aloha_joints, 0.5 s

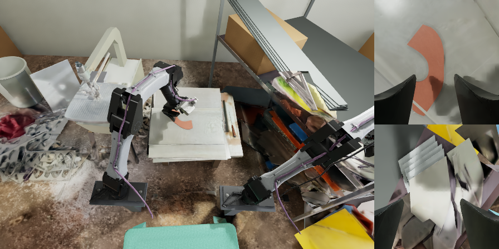R joints -60 122 137 -90 35 59, 148 -673 236, -39 -47 -79, -82 57 7, 86. L joints -26 125 110 -83 32 104, 334 41 97, -33 -43 -84, -79 61 0, 57. Camera -173 2 879, 51 0 -86, 3 -100 2
[-0.446, 2.177, 1.920, -1.447, 0.558, 1.819, 0.65, -1.047, 2.132, 2.387, -1.566, 0.612, 1.026, 0.99]

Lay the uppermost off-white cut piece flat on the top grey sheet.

[-0.446, 2.177, 1.920, -1.449, 0.558, 1.819, 0.65, -1.049, 2.099, 2.315, -1.516, 0.605, 1.024, 1.00]
